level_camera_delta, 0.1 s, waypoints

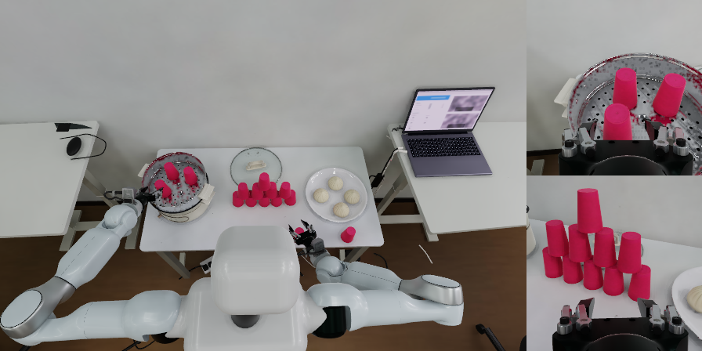R 135 1250 496, -33 50 80, 93 0 38, 60. L -481 1147 619, 5 66 75, 100 -1 -7, 61. Camera 1414, -1 86 51, 100 1 0

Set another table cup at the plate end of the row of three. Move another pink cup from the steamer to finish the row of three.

R541546446496502498501 L495500500500499499501
